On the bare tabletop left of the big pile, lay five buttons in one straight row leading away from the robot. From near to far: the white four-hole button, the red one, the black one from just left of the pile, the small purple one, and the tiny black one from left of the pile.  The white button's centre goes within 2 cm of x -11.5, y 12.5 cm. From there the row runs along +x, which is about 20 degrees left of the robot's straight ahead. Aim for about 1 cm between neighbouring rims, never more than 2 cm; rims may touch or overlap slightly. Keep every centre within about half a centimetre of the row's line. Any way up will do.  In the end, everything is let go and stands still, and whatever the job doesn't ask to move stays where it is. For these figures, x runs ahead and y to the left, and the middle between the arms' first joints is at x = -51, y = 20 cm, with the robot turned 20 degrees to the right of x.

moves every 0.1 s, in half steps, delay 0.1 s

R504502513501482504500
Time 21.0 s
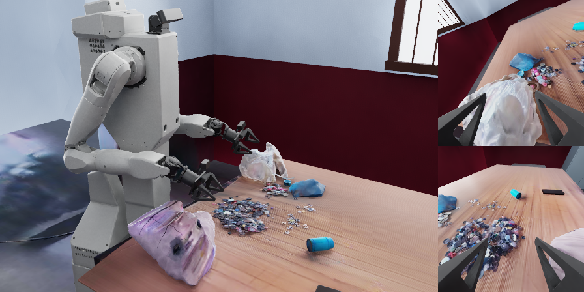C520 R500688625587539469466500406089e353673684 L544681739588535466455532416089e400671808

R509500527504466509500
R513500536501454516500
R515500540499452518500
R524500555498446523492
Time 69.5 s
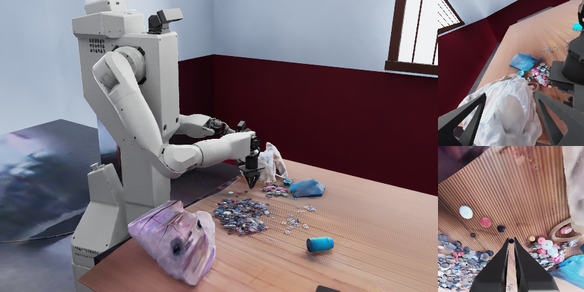C520 R538716701502600498587499550010e453659634 L544681739588535466455532416089e400671808

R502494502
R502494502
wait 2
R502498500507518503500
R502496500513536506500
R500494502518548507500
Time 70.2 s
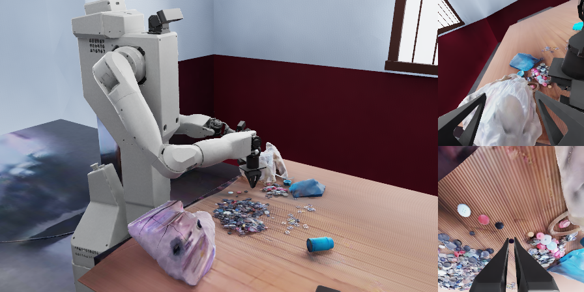C520 R539715700503600499590498543010e452659634 L544681739588535466455532416089e400671808

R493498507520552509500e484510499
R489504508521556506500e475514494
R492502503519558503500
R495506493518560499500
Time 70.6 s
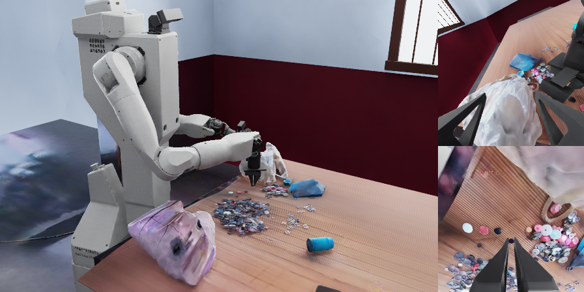C520 R539714701501599513600499505010e448662634 L544681739588535466455532416089e400671808

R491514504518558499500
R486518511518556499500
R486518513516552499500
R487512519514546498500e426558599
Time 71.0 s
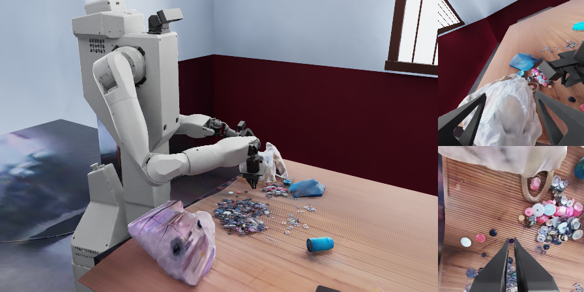C520 R540716697511597520593497463010e438669638 L544681739588535466455532416089e400671808

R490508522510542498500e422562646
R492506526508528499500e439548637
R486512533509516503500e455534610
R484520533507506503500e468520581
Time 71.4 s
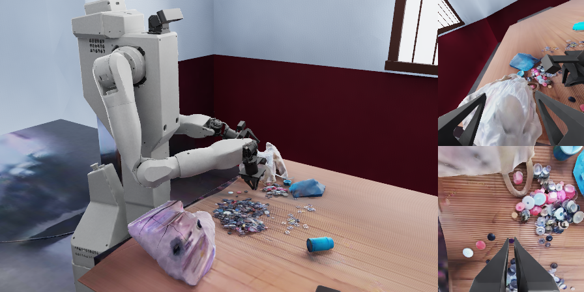C520 R540717697518596520582497443010e428677653 L544681739588535466455532416089e400671808

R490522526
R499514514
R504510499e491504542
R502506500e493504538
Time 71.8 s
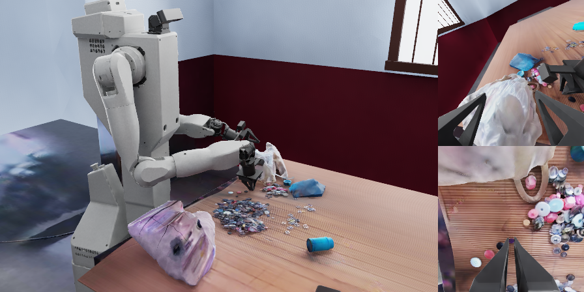C520 R538720700517596522582499442010e424679663 L544681739588535466455532416089e400671808

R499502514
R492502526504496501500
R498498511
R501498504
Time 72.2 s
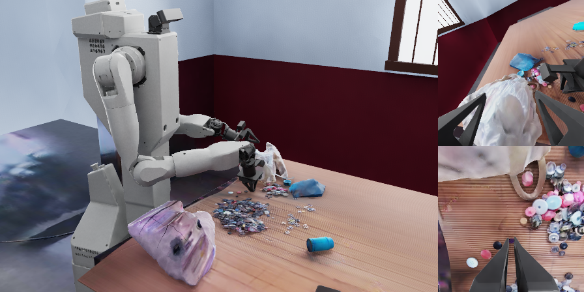C520 R538720700518596521581498442010e423679667 L544681739588535466455532416089e400671808

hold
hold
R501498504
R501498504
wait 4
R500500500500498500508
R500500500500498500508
